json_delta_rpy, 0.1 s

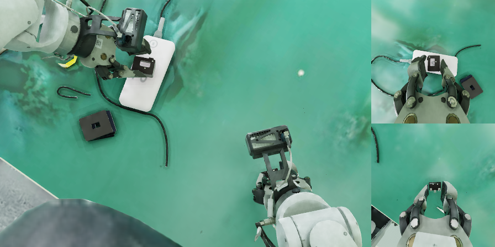R 368 -77 55, 31 34 -89, 73 -68 0, 31. L 410 236 67, 31 -70 -65, -91 -41 0, 32. Camera 201 0 1043, 16 11 -98, 55 -84 0

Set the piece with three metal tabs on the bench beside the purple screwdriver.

{"right": {"position": {"x": 5.3, "y": -20.0, "z": -2.1}, "rotation": {"roll": 0.0, "pitch": -0.1, "yaw": -0.2}, "grip": 0.15}, "left": {"position": {"x": 0.4, "y": 0.4, "z": -2.9}, "rotation": {"roll": -0.2, "pitch": -0.1, "yaw": 0.1}, "grip": 0.19}}
